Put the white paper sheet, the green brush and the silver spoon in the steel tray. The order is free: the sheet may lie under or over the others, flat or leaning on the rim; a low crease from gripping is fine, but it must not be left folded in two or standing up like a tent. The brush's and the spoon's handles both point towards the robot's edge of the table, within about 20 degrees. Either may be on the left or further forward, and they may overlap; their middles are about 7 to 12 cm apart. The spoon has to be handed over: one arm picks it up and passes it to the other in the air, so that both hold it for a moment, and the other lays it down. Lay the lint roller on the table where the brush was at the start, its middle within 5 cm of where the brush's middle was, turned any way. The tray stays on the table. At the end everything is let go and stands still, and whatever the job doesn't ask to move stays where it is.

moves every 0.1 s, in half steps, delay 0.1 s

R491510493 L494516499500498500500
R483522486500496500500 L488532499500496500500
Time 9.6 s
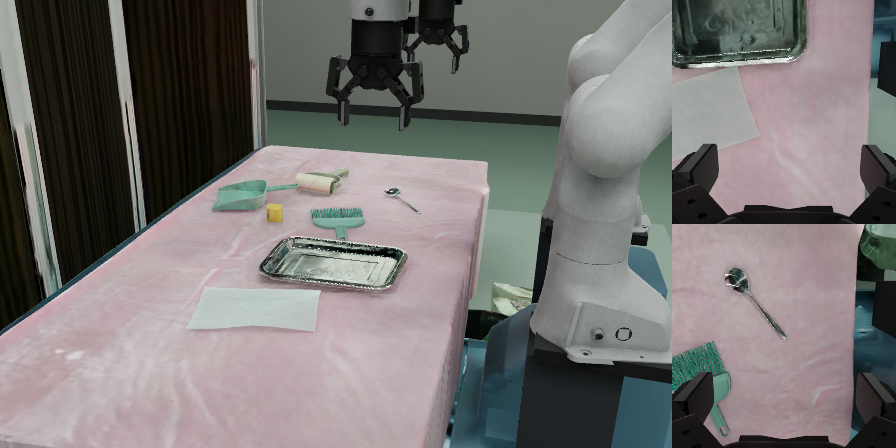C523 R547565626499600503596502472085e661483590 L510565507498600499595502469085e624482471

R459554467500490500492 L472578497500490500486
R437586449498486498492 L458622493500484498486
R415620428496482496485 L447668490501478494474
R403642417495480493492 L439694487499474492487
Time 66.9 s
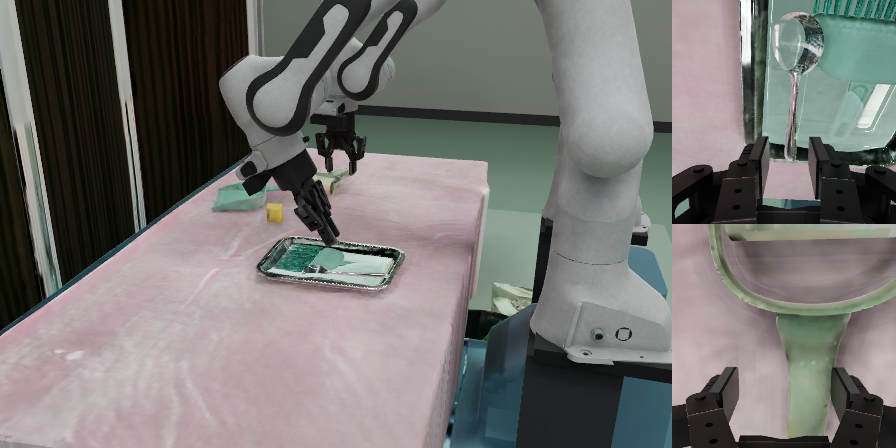C523 R497638676501600499411501545055e578501638 L493618530544590495515498599026e551486497

R485518512502502500484 L516444466501504542500
R487520511502502500491 L511470471498504532500
R487520509500502500483 L506494479496504522500
R491520505500502498490 L500508486494506513500
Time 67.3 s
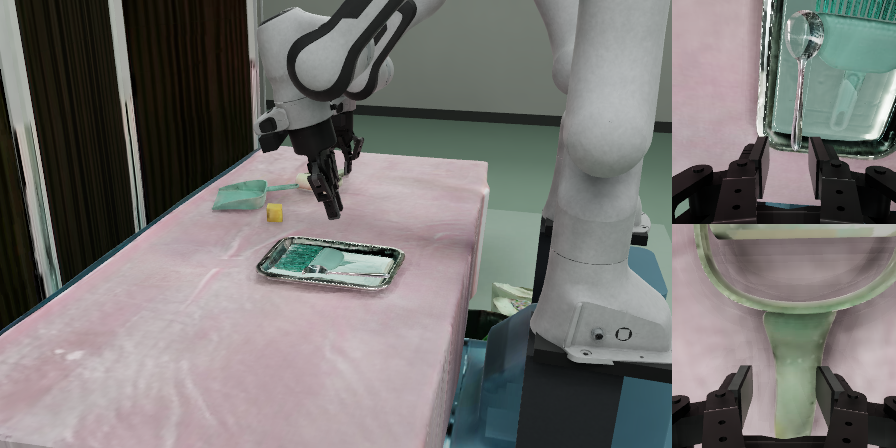C523 R495638677500600500411500545039e578502638 L495606526525597500514497599026e570477490

R496518504500502498461 L495514489493506509500
R500514500500500498470 L493514491493506507500
R502506498500500500470 L491512493495506508500
R502500498500500500484 L491512493495504508500
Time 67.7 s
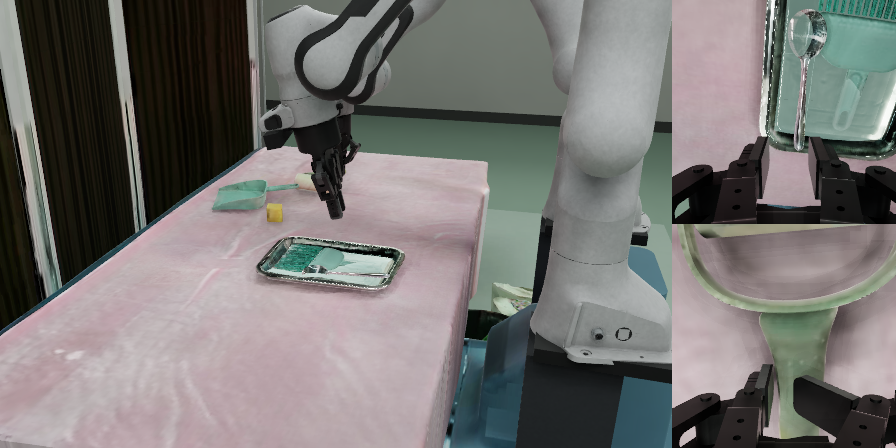C523 R495641678501600500411501546001e576504639 L495606526523597499515498599026e572477489

R498490502 L495510493495504506500
R498486502 L498508496
R498488502 L498504498
R498488500
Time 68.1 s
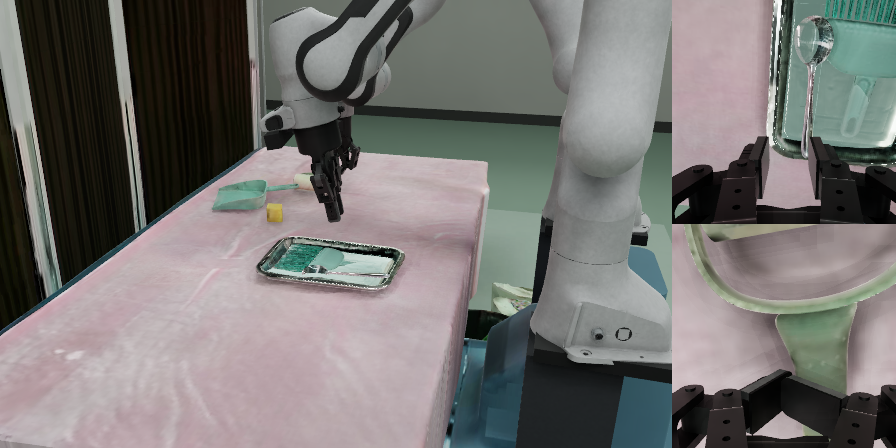C523 R495641678501600500411501546000e576504639 L495607525521598497517500599026e572477489

R500490500
R502490498
R502492498
R504492496
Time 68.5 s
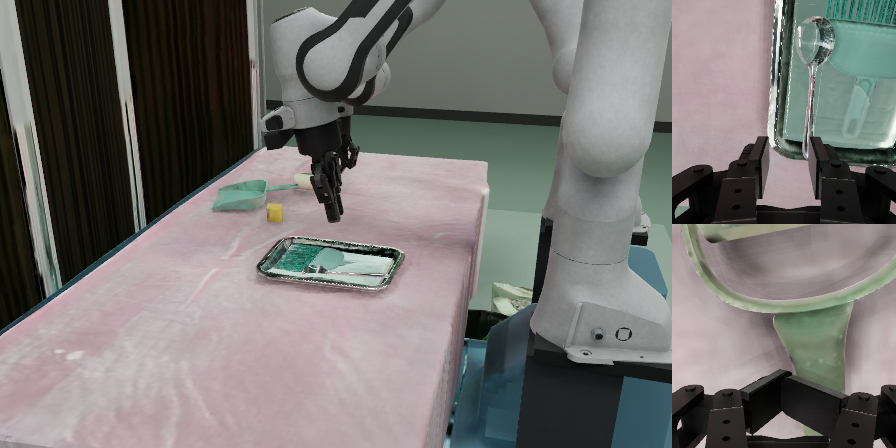C523 R494641678501600500411501546000e576504639 L495607525520598497517500599026e572477489

R504492496
R504494496
R507498495
R507500495
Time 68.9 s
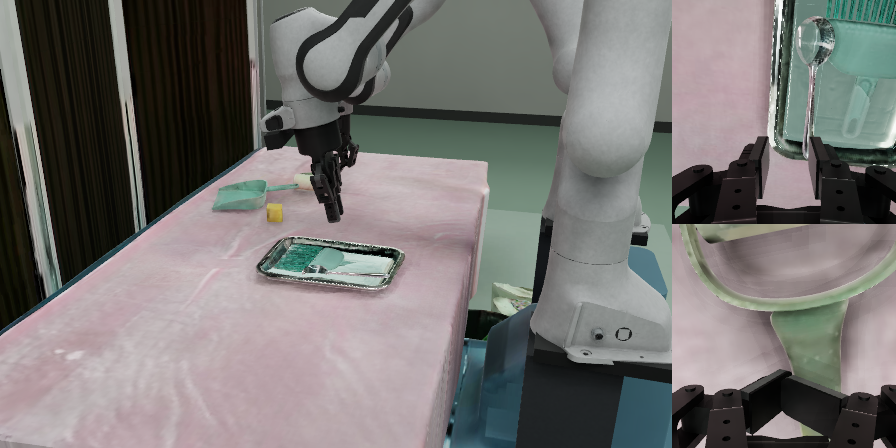C523 R494640678500600500411500546000e576504639 L495607525520598497517500599026e572477489

R507502495
R504502496
R502500498
hold
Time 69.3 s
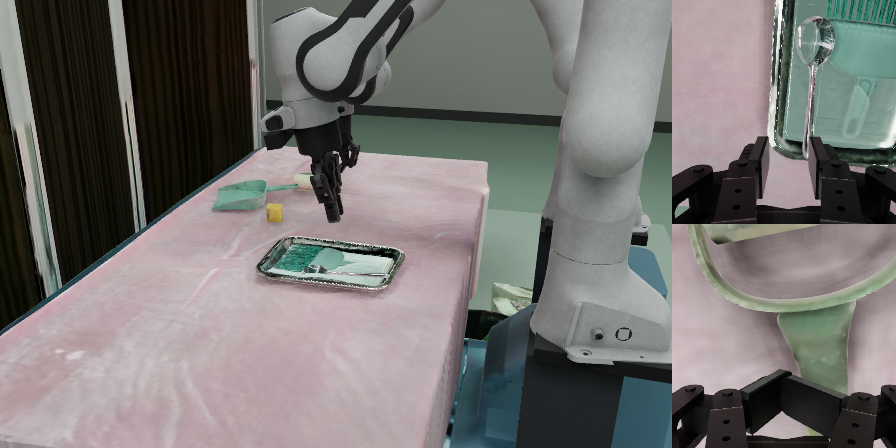C523 R495640678501600500411501546000e576504638 L495607525520598497517500599026e572477489

hold
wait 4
R500484500498500500540
R500468500498500500540
R487442505498490500540
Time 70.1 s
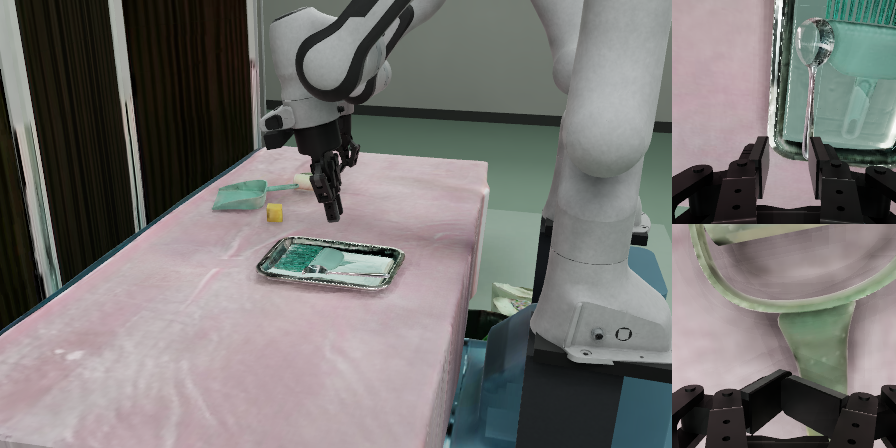C523 R494639678501600500411500546006e577503638 L494607525520598497517500599026e572477489

R477422510498478500540
R470436515498470500540
R464456520498468500534
R474482517498476498522
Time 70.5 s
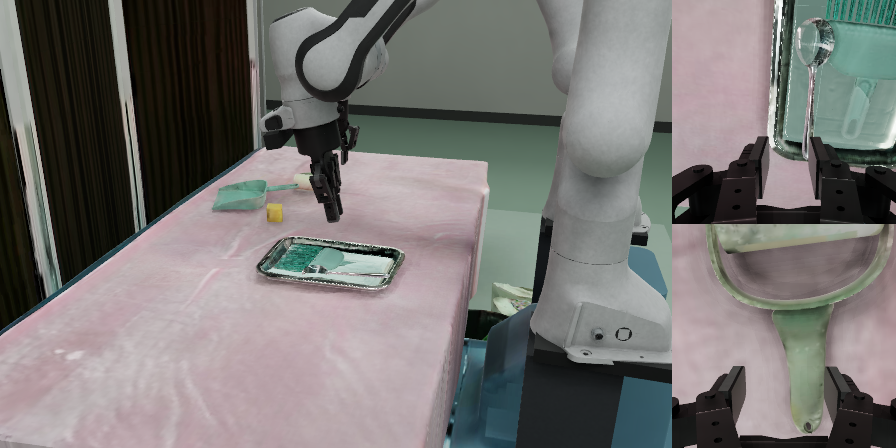C523 R491628678500600501407500537060e579500637 L494607525520598497517500599026e572477490

R482502514498484498510
R489512509496490498500
R489514507496494500500
R489514507496494500500
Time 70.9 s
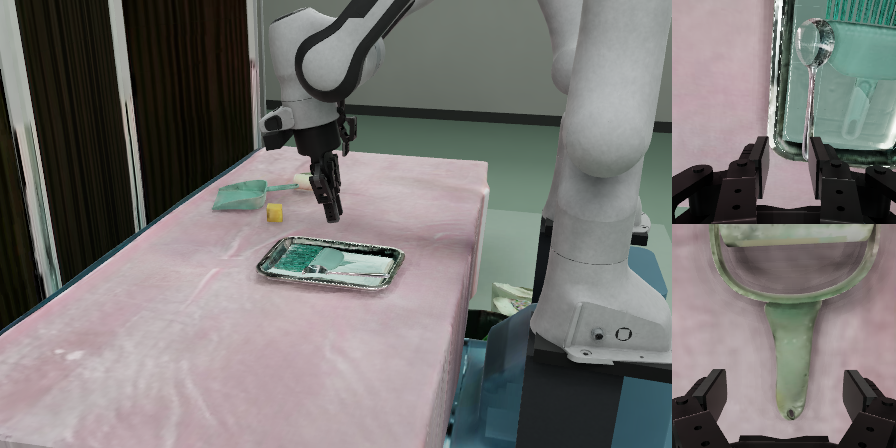C523 R490627679500600501406500533070e580499637 L494607525520598497517500599026e571477490

R489514507496494500500
R489514507
R489512507
R491508505
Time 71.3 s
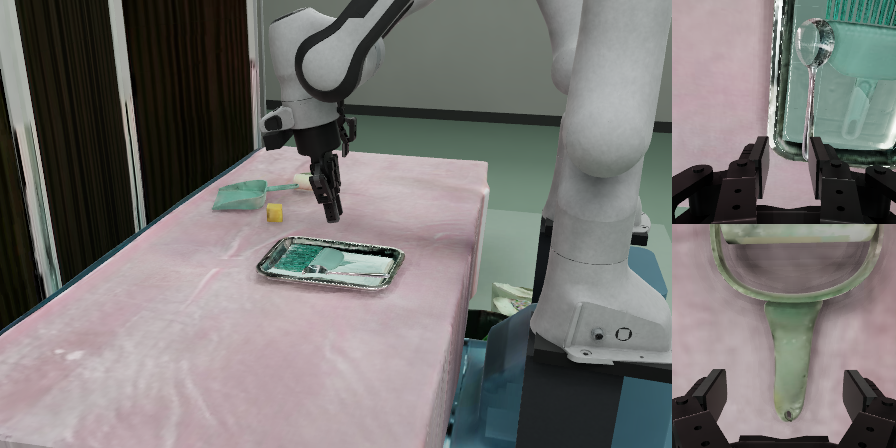C523 R490628680501600501405501531070e579500638 L494607525520598497517500599026e571477490

R494504501
hold
R500496496
R502494496
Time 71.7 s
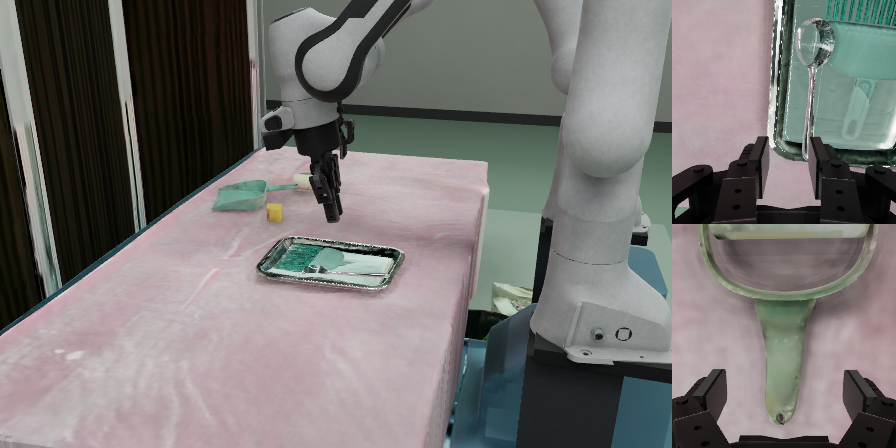C523 R489629681501600500405501530070e578502639 L494607525520598497517500599026e571477490

R502494496
R504494496
R504494496
R504494496
R504494496
R504494496
R506508497500504500500
R507522495500508500500
R509540495500508500500
R507556495500510500500
R502562498502508502500
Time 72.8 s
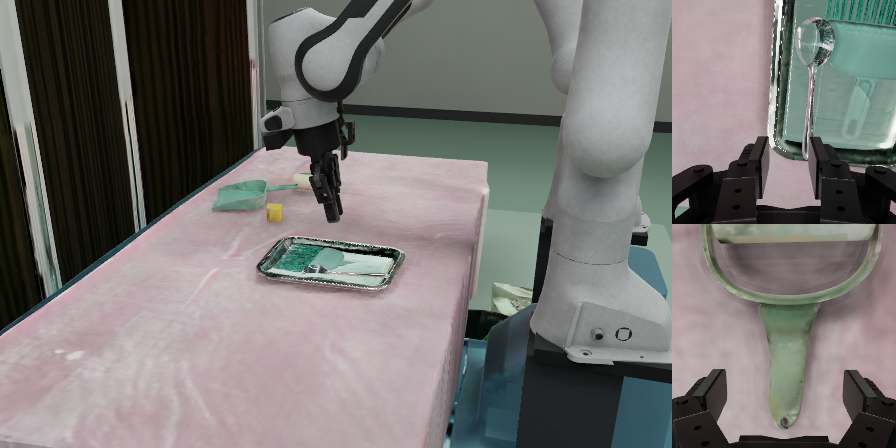C523 R490630680502600499405502531070e578502639 L494607525520598496517500599026e571477490

R496564502502508502500
R493556505502506502500
R491544505
R489530507504504502485
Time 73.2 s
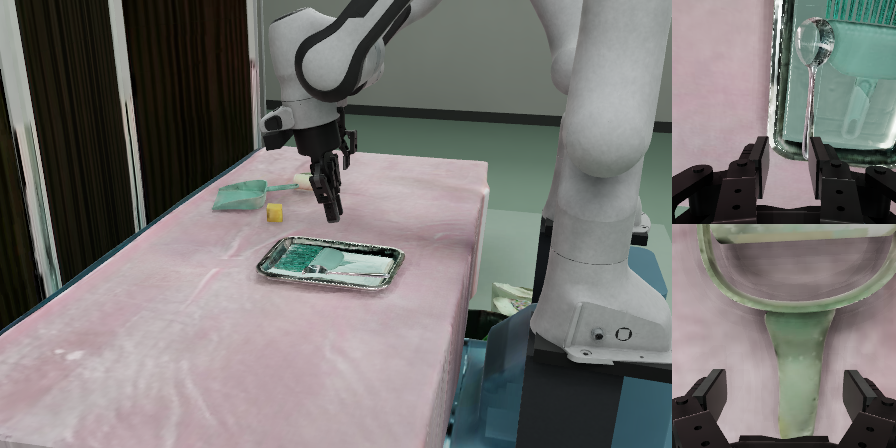C523 R491637679502600498406502533070e577504640 L494607525520598496517500599026e571477490

R487522509506502503485
R487516509506502503477
R487516509506504503491
R489516509506502503484
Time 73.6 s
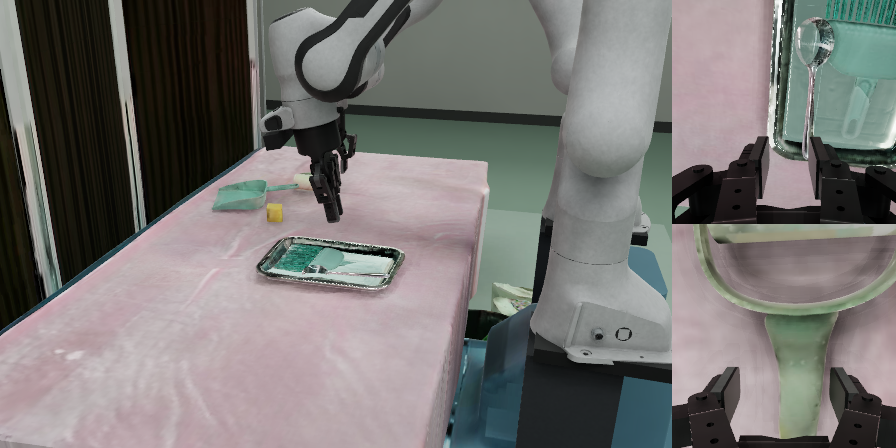C523 R491638679502600498406502533051e576505641 L494607525520598496517500599026e571477490

R489516509506502503492
R491518507504502500483
R495516506502502500491
R495512506502500500461
